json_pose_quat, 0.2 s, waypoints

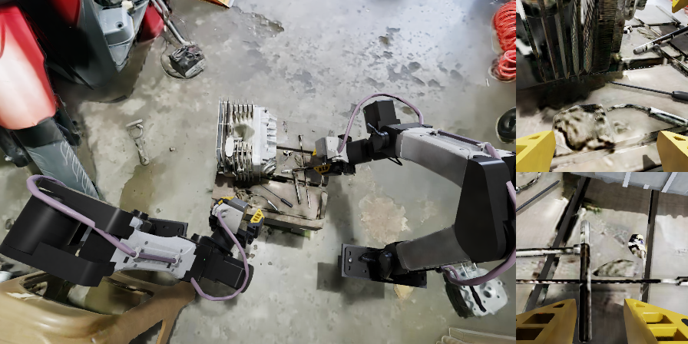R 243 -119 374, -9 76 -65, 97 20 10, 31. L 96 59 363, 85 -33 -41, -32 -94 11, 69. Camera -14 9 1054, 29 4 -96, 13 -99 0
{"right": {"position": [0.243, -0.119, 0.374], "rotation": [0.293, -0.557, -0.717, -0.299], "gripper": 0.031}, "left": {"position": [0.096, 0.059, 0.363], "rotation": [0.134, 0.834, -0.105, 0.525], "gripper": 0.069}}

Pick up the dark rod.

{"right": {"position": [0.240, -0.115, 0.375], "rotation": [0.303, -0.554, -0.715, -0.301], "gripper": 0.030}, "left": {"position": [0.098, 0.058, 0.369], "rotation": [0.131, 0.829, -0.102, 0.535]}}
